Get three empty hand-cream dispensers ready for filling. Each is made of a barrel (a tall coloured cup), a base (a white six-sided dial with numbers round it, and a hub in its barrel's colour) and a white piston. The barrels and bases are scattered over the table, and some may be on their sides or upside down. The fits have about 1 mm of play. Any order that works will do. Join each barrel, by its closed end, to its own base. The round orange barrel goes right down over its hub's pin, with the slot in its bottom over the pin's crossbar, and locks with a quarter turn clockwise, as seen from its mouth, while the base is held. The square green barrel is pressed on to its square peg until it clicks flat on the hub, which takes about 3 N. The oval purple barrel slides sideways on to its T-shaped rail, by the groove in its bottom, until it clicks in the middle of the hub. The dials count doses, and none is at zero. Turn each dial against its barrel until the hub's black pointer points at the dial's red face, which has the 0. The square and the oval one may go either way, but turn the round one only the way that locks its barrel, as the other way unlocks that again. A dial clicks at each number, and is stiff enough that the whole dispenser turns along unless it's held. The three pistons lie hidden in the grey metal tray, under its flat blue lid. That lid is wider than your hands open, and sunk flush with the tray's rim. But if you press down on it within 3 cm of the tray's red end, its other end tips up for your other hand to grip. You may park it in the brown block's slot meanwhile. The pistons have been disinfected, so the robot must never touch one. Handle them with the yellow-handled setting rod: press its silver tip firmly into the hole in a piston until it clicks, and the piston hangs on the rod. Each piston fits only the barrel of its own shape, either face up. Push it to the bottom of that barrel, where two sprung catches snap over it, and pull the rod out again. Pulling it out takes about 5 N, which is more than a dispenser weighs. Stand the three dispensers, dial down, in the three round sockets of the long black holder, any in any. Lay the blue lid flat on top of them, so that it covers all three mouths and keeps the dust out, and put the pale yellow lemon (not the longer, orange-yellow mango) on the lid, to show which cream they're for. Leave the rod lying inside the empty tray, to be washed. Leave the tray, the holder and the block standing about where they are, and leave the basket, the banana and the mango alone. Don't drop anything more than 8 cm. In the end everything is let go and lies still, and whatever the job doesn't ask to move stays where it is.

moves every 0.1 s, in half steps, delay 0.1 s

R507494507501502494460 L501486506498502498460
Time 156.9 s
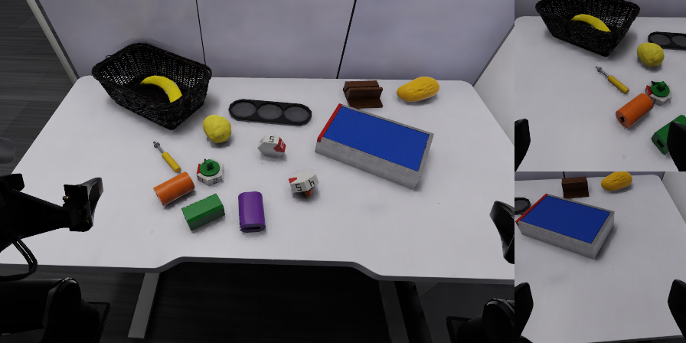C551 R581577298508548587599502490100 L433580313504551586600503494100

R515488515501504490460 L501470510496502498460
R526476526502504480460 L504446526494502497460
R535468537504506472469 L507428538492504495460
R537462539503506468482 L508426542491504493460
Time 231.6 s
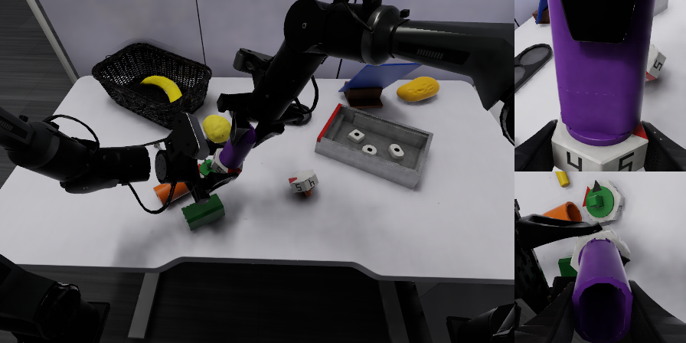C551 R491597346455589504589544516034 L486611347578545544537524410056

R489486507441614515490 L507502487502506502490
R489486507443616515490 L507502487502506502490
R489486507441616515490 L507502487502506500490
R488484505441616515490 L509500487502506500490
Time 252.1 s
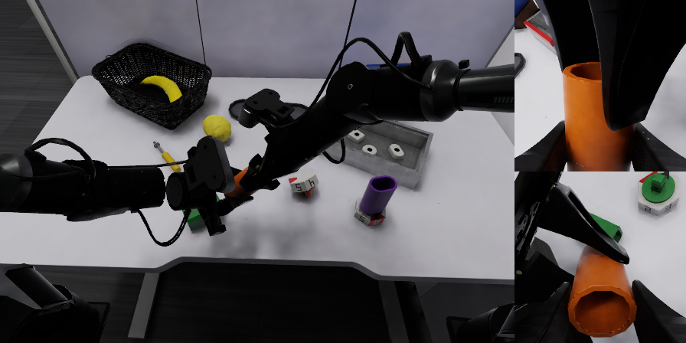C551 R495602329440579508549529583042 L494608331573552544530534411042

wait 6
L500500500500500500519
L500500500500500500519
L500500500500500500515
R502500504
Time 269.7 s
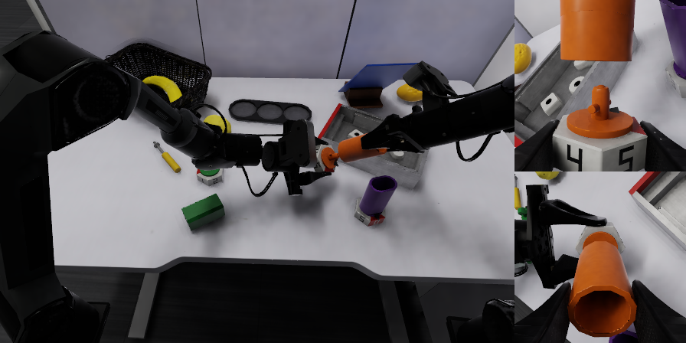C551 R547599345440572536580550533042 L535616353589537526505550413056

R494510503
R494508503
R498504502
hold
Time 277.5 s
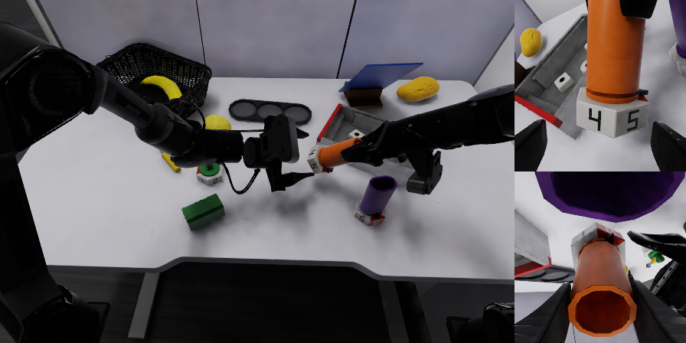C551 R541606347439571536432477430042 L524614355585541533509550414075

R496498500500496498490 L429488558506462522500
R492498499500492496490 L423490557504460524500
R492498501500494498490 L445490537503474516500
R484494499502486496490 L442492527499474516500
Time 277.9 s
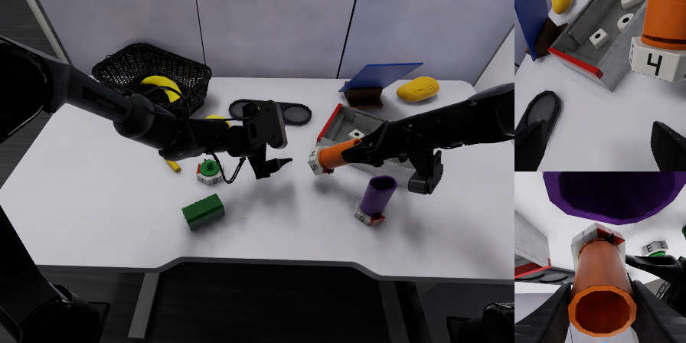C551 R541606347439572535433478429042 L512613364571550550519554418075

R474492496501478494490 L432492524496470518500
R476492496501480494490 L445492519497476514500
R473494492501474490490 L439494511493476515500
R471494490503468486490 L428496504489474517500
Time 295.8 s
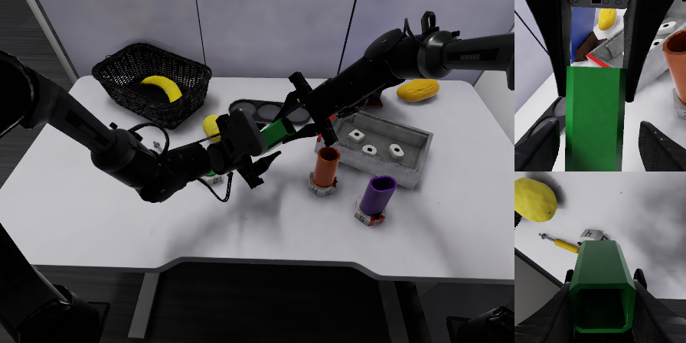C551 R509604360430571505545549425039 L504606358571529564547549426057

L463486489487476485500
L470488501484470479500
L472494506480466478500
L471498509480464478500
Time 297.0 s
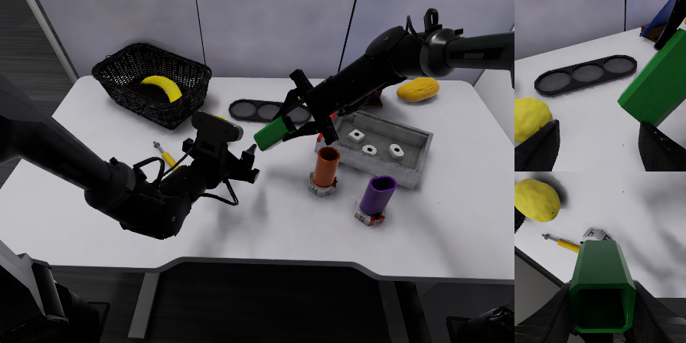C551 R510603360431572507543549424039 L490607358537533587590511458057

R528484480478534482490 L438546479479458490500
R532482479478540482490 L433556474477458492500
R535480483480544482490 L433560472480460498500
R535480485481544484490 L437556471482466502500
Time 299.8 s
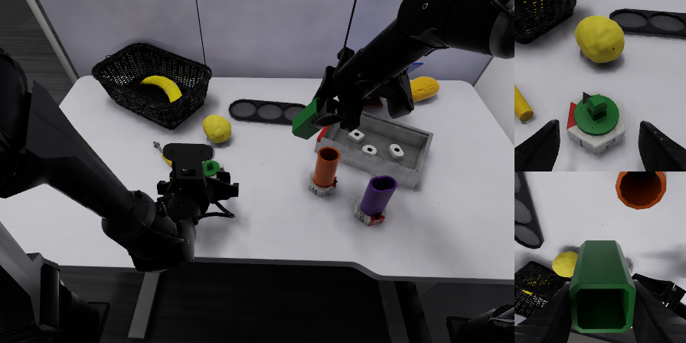C551 R524589354457587526490524403039 L473621351503548588600501496068

L498526522502500498510
L500528528
L502524526
L506520524
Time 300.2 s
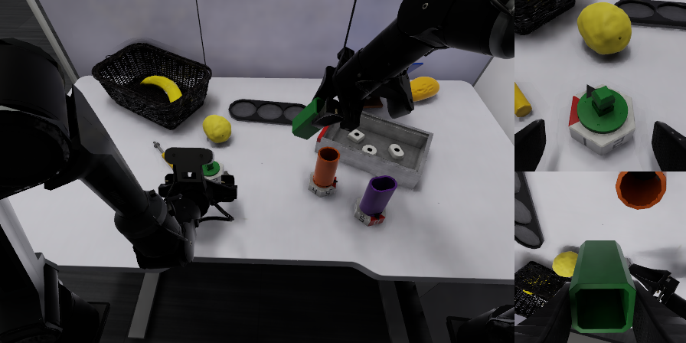C551 R524589354457587526490524403039 L472626353502549587600502497077

L508514521504502496500
L510512519503502494500
L512508519503502494500
L514506519506502496500
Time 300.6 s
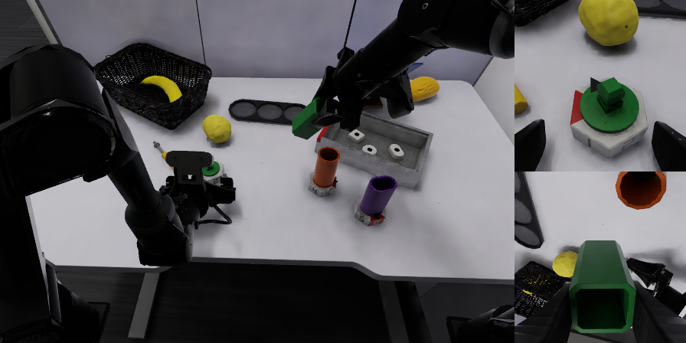C551 R524589354457587526490524403039 L471630355502550587600502496077

L514506519506500496500
L512506519506500496500
L512502517504500496500
L511496513
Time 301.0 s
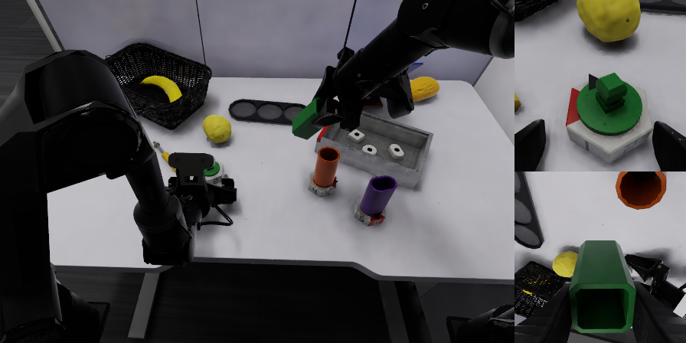C551 R524589354457587526490524403039 L471633356502550587600502496077

L511492511504502496500
L511494509
L511494509
L511494507
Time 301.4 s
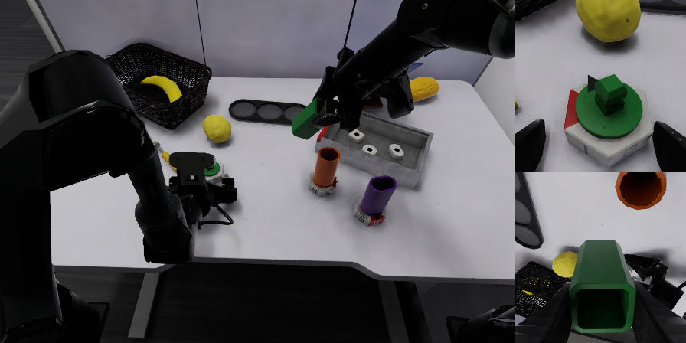C551 R524589354457587526490524403039 L471633357503549587600501496077

L509494507
L504496506
L502498502
hold
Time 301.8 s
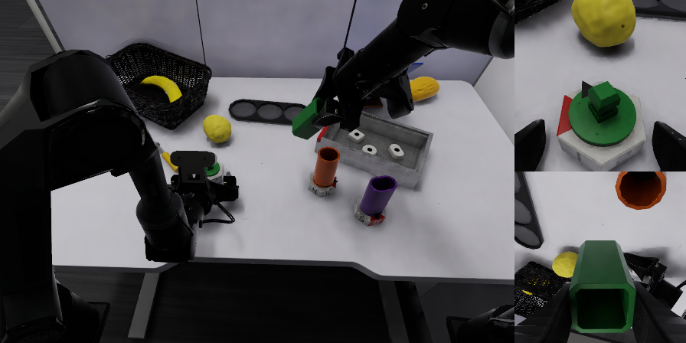C551 R524589354457587526490524403039 L472632358504548588600500496077

hold
hold
L500500500500500500460
L500500500500500500460
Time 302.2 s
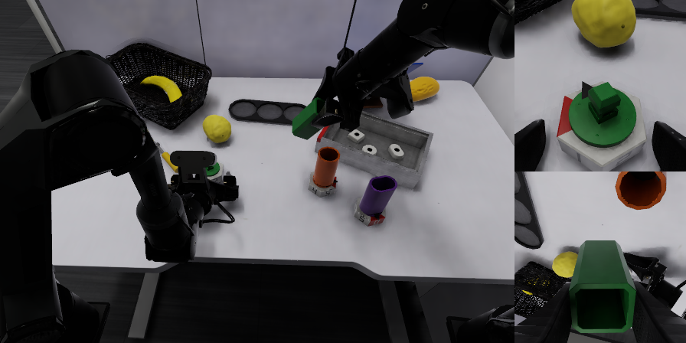C551 R524589354457587526490524403039 L472632358504548588600500496063

L500500500500500500460
L500500500500500500460
L500500500500500500460
L498500500500500500460
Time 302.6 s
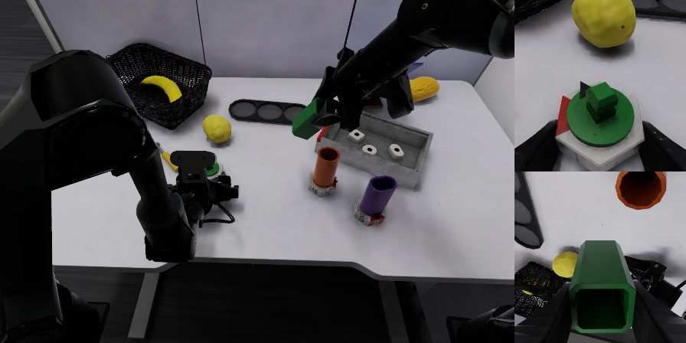C551 R524589354457587526490524403039 L472632358504548588600500496056

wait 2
L500492500
L500482500
L506468499500502502490
L512458501501504506490
L522458504501510512490
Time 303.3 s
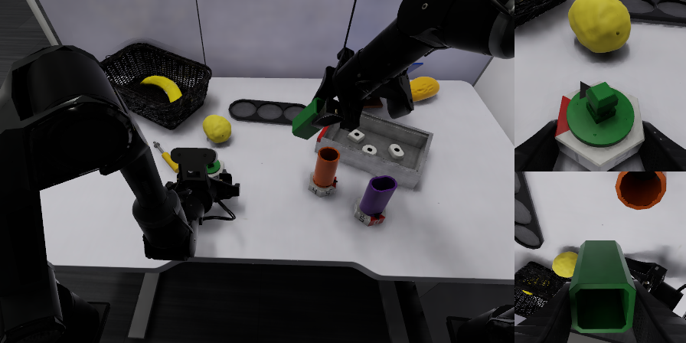C551 R524589354457587526490524403039 L473629358505548588600500494056

L537460507503514516490
L555472509504522522490
L567482510506528526490
L573490512506530528490
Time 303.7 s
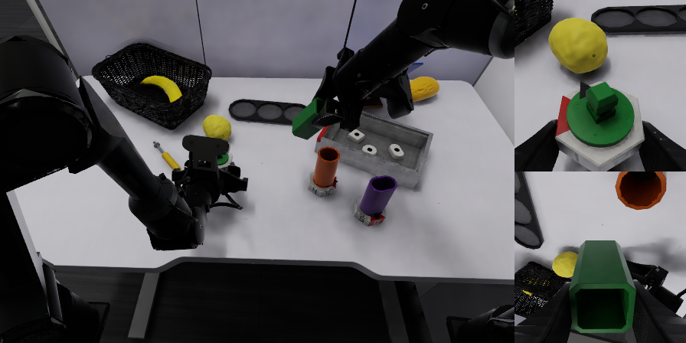C551 R524589354457587526490524403039 L479624360508547588599510486056

L575494512509532529490
L579496507509532531490
L579498505509534531490
L579496505511534533490
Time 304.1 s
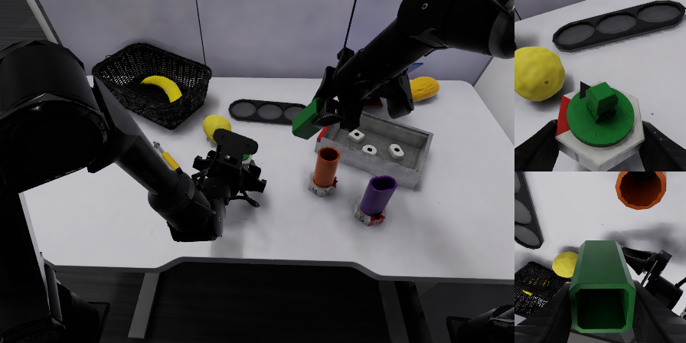C551 R524589354457587526490524403039 L492624362515545588591528470056

L577496505511534533490
R494506503 L571494504511530529490
R490514505 L564494502510528525490
R483526510 L550494500510520519490
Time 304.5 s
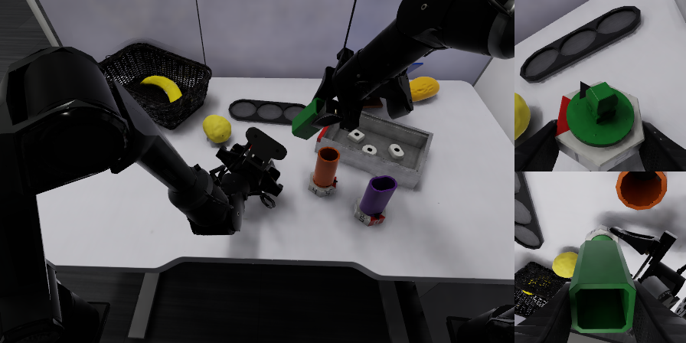C551 R524590354457587526490524403039 L501624364521543588581543459056

R481534510 L536496497507514513490
R483532508 L526496496505510508490
R484530503 L518494496502508504490
R486526501 L514492497
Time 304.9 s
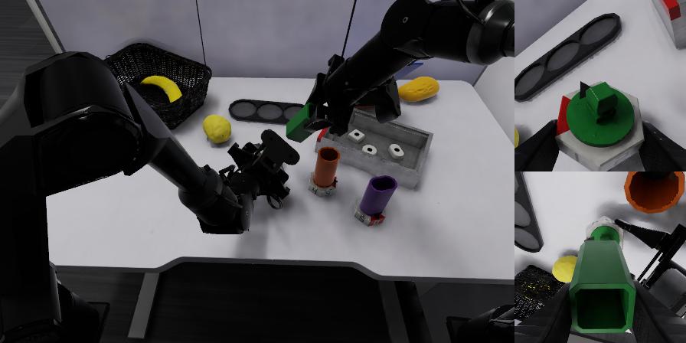C551 R522594357458587527490525404039 L505624364524542587574550455056

R486524501 L512494497
R488522501 L510494497
R490520499 L510494499
R490520497 L508494499
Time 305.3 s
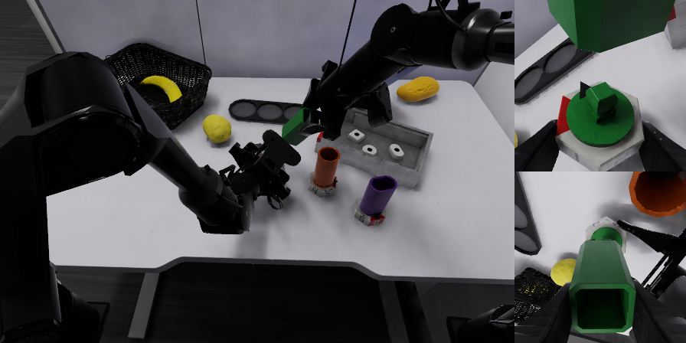C551 R520598358458587527490525404039 L506624364525542587573550454056

R490520497 L506494499
R492514497 L504496498
R496510496 L502494500
R497506494 L502494500
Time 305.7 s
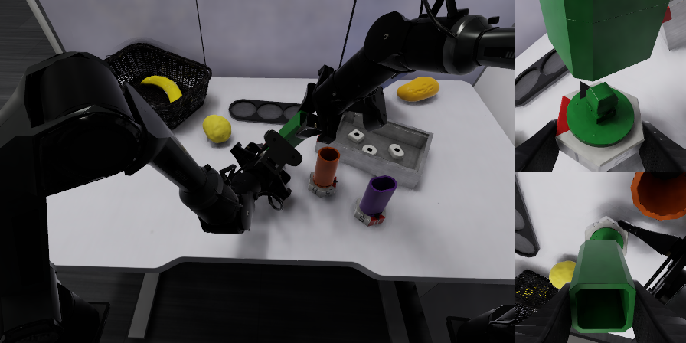C551 R519600358458587527490525404039 L507624364526542587573551454056

R497504494 L502496500
R497504494
R497504494
R497504494
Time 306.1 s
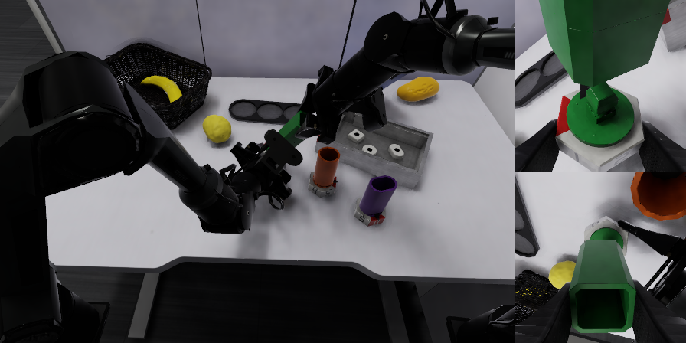C551 R519600358458587527490525404039 L507624364526542587573550454056

R498502496
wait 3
R498502500
R498506498
R496512498500502502490
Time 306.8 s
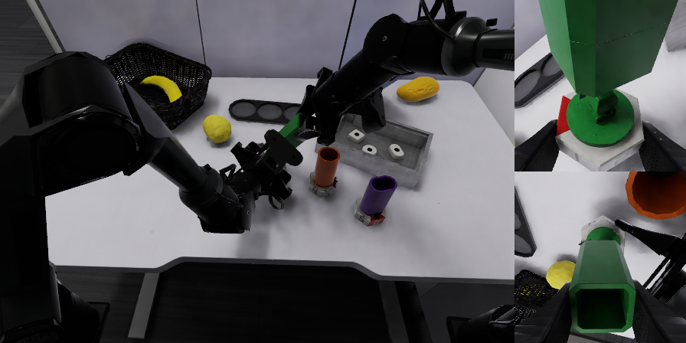C551 R518600358458587526491524404039 L507624364526542587573550454056

R492516499
R494514499
R494510501
R496508502
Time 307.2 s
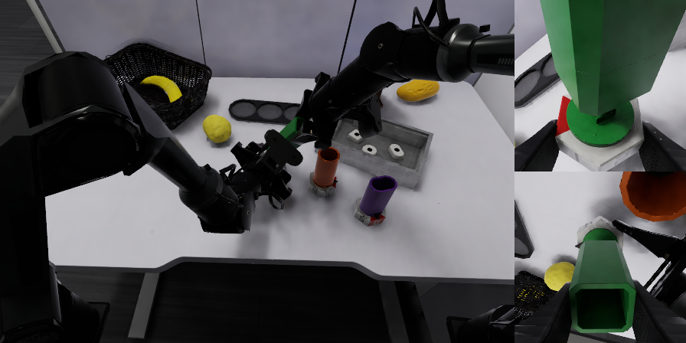C551 R517603357457586526490524404039 L507624364526542587573550454056

R496506502
R498504502
hold
hold
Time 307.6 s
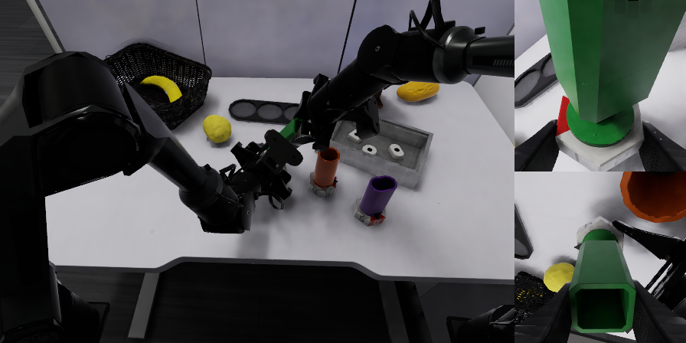C551 R517603358457586527489524404039 L507624364526542587573550454056

hold
R498502500
R496504502
R494510503
R490516505
R489518507
R492514505
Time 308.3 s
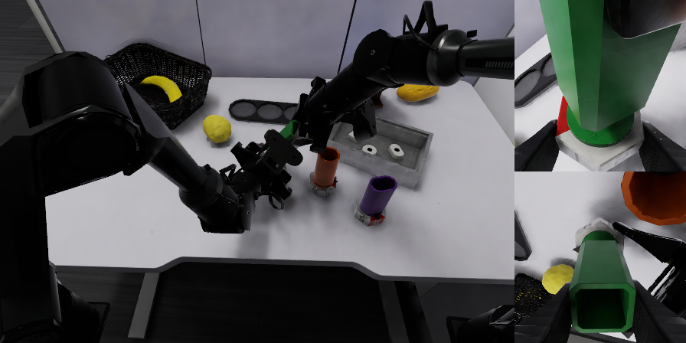C551 R516605358457586526490524404039 L507624364526542587573550454056

R496506504
hold
hold
hold
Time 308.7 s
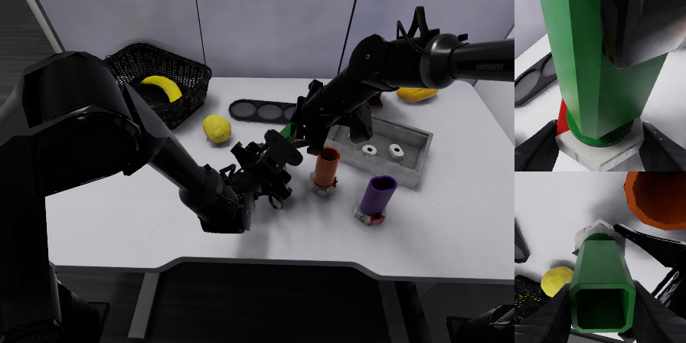C551 R515607359457586526489524404039 L507624364526542587573550454056

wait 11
R500498500519464486490
R500498500538428475490
R500498500551402467490
R500498498555392463490
R500498498557388463490
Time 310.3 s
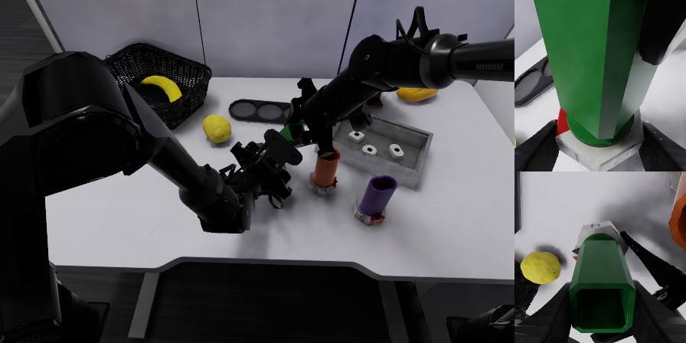C551 R515607359457586527536544417039 L507624364526542587573550454056

R502498500557388463490
R502500500538424475490
R502498500519460486490
R502498500505486494490
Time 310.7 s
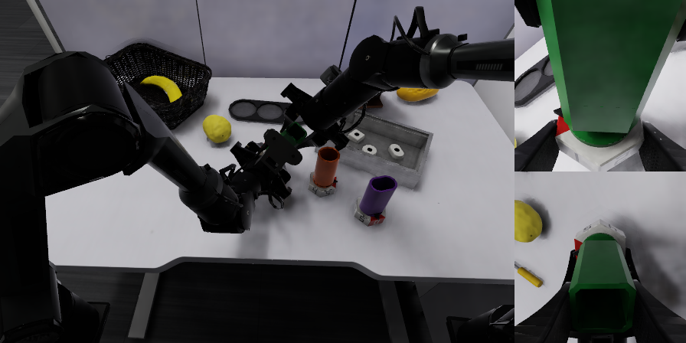C551 R515607359457586527572551453039 L507624364526542587573550454056

R502498500502494496490
hold
hold
hold
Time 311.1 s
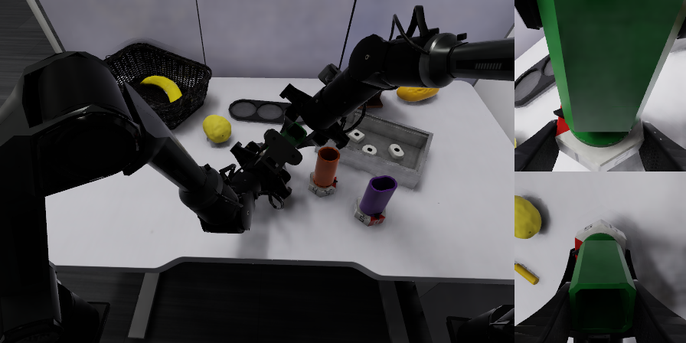C551 R515607359457586527574550456039 L507624364526542587573550454056

hold
hold
hold
R496502500
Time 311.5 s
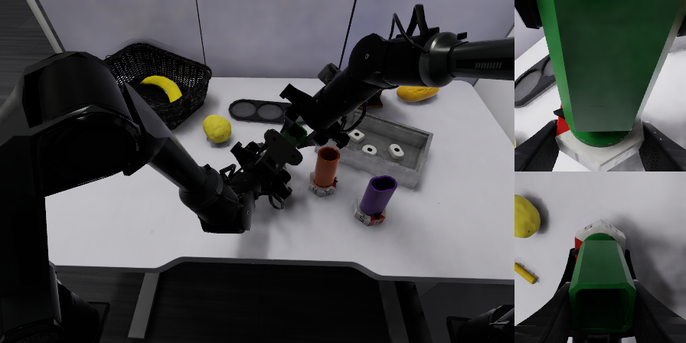C551 R515607359458587526575550457039 L507624364526542587573550454056

R494506501
R490512503498504502490
R488516505
R488514505
R489514507498506502490
R489514507496508502490 L500496502
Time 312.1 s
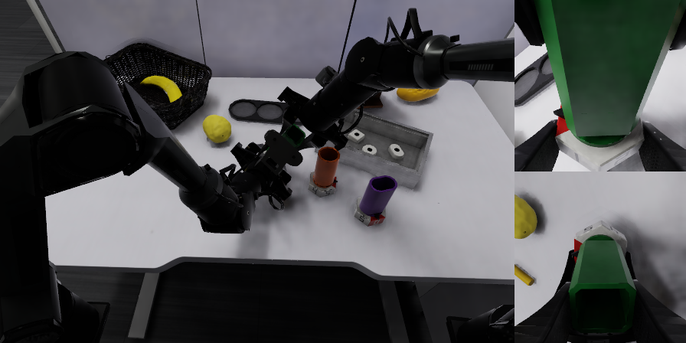C551 R514609359458587526576549457039 L507624364526543587573550453056

R490510505496508502490 L500496502
R492506503498506502490
R494504503
R496500502
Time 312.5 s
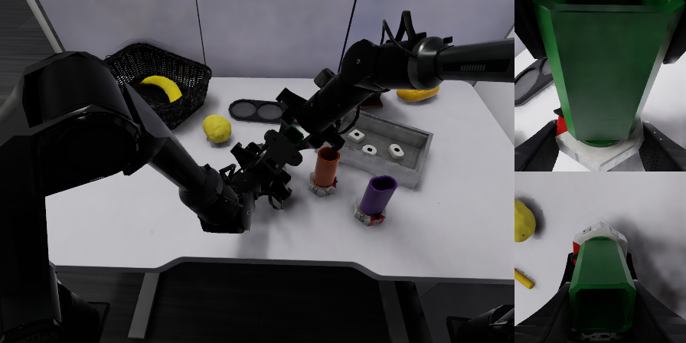C551 R514610359458587525574549454039 L507624364526543587573550453056

R500496502
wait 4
L500498500500500500521
L500498500500500500521
L500500500500500500517
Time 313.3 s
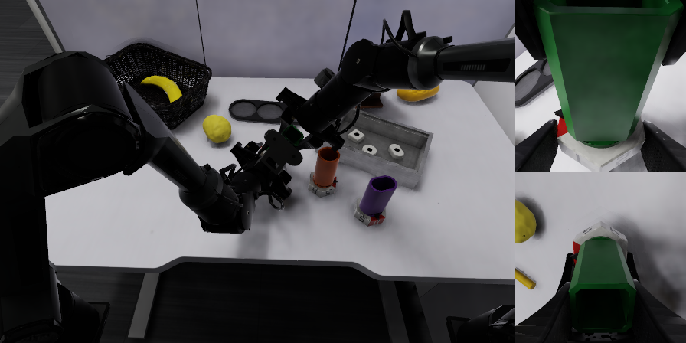C551 R514610360458587525574549454039 L507623364526541587573550454066

L496510498
L492516497
L494514497
L494514497
L494514499
L494512499
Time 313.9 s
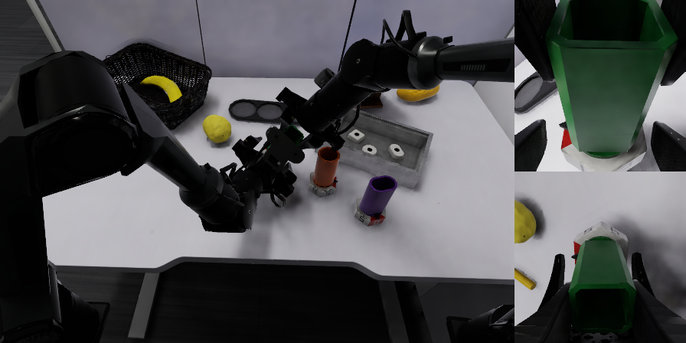C551 R514610360458587525574549453039 L508622364527540587573550454076

L491506491
L490500483
L485486463
L481470445500502498500
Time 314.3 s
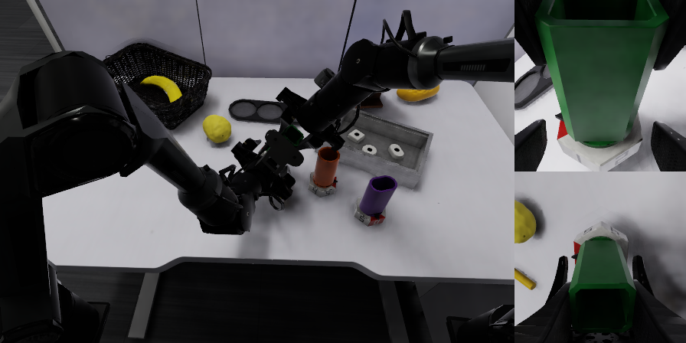C551 R514610360458587525574549453039 L507623362527542587572551453076

L474458434500508498500
L470452432500512498500
L468452436500512498500
L464460435500514498500
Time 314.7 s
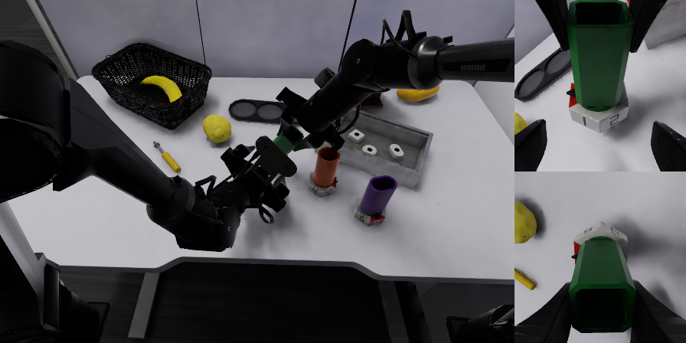C551 R514610360458587525574549453039 L503615350533542585570550448076

L460466431498518498500
L456470430498522498500
L472480452498516498500
L483486447498522500500
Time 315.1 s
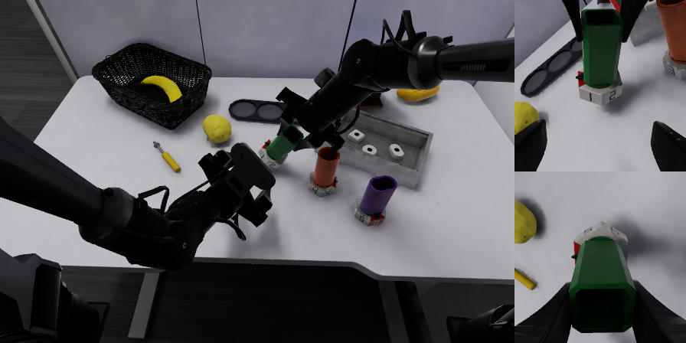C551 R514610360458587525574549453039 L496610340541543581565548442076

L489490437498532502500
L508498433497540508500
L531506439495544512500
L552512447495544516500
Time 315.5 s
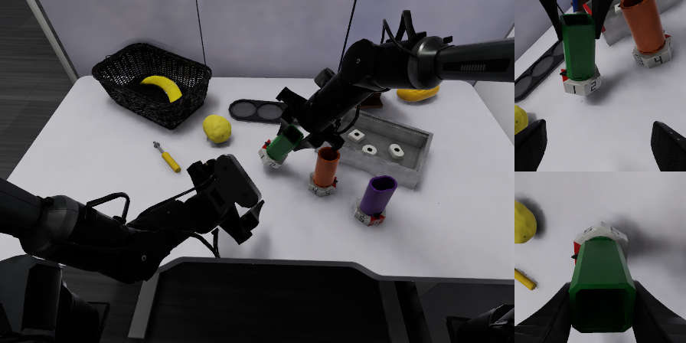C551 R514610360458587525574549453039 L495609332552545573554548431076

L561516457496544520500
L561512465500544522500
L560512469502544522500
L546518474502542526500
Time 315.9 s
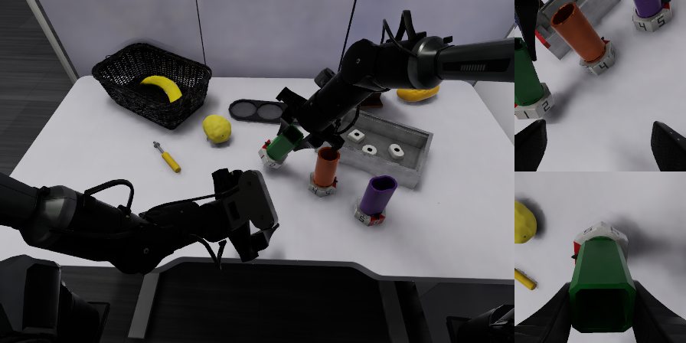C551 R514610360458587525574549453039 L505612323564555555527551418076

L538522477503540530500
L527524484505538532500
L519524488507538532500
L508524497509536533500
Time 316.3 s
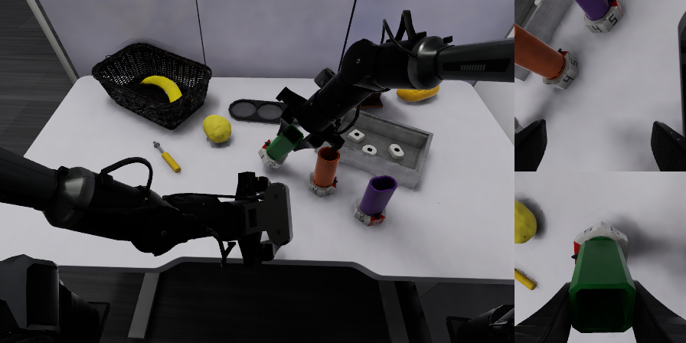C551 R514610360458587525574549453039 L510616319564565541499554416076

L502524502509534535500
L493524509511532537500
L485524515511532537500
L476524524513530539500
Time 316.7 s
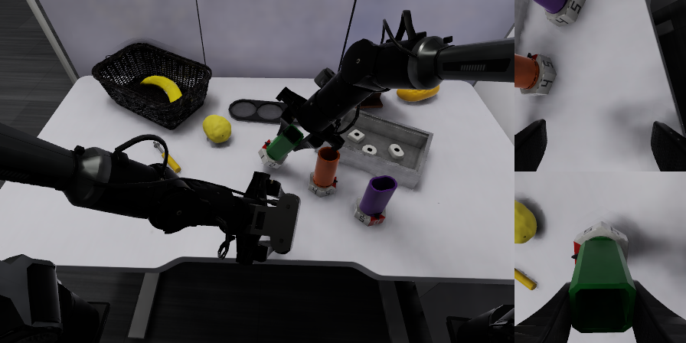C551 R514610360458587525574549453039 L509620320558574534476555420076

L468522529513528539500
L461520537514526541500
L455516542516522543500
L448512551516518543500
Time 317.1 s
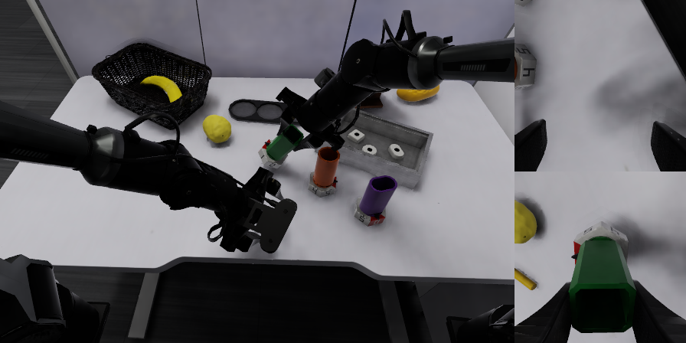C551 R514610360458587525574549453039 L503624324546583531451553431076

L444508555516516543500
L439504561516514543500
L435500564516514545500
L454498546511510531500
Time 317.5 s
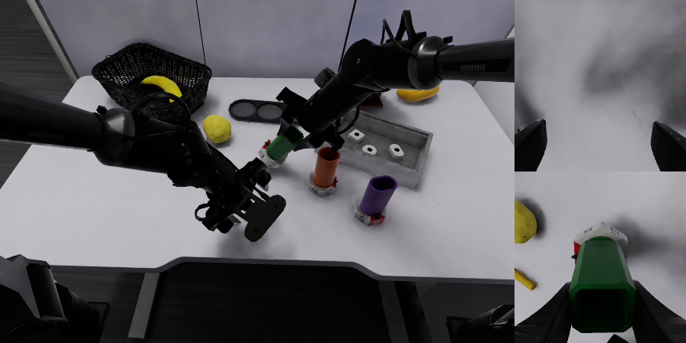C551 R514610360458587525574549453039 L494625333529589535433545440076

R493498489496502500490 L452494546511508531500
R488494479492502499490 L446490551513506533500
R488494477492502499490 L454492546511506529500
R485490461485502493490 L448488551513504531500
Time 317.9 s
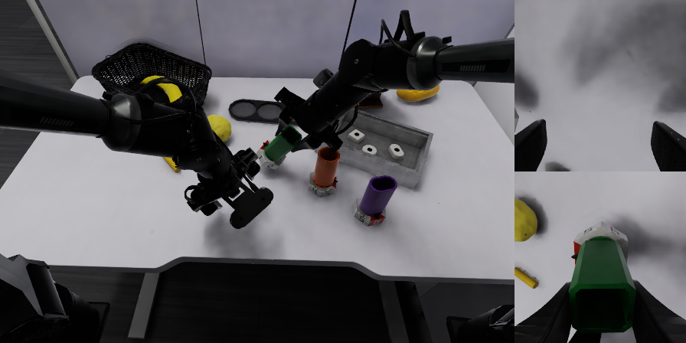C551 R512609358458588524573548451039 L485623342513591540423535447076

R481486447481502490490 L443482555513504533500
R481484447481504490490 L446482551513504531500
R487484445481506486490 L440484551511500531500
R491486443480510482490 L434486554509496531500
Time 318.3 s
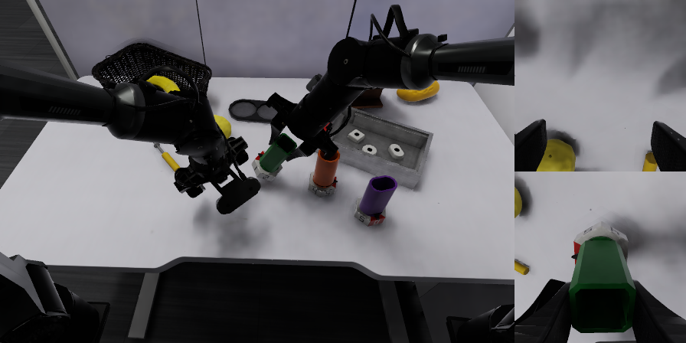C551 R509608350462591517574541446039 L478621349502589545418527450076

R495490444480510480490 L434486554507496530500
R500496450482512477490 L428492554504492528500
R506502455484512475490 L426496553502488526500
R509506459484514473490 L422500553502486526500
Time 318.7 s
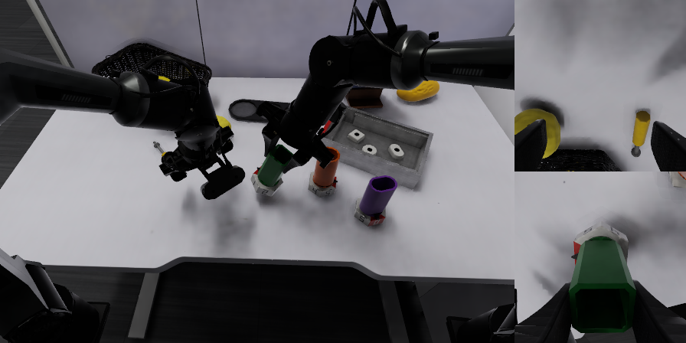C551 R508607342472596509574528438039 L468620357487587548416517448076

R510506473488510479490 L445500537502490520500
R512512475488512477490 L446500531500490518500
R512518477490512477490 L446500529499490516500
R514520477490512475490 L444502529497490516500
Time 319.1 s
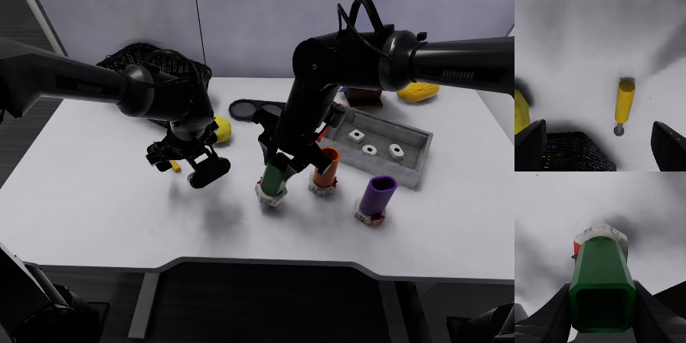C551 R508607336483598505571516432039 L457620363474585547419508442076

R514518481490508479490 L454502524499492514500
R515522485492508479490 L464500519499494512500
R513526487492508481490 L467500515499494510500
R513528487494508480490 L471498515499494508500
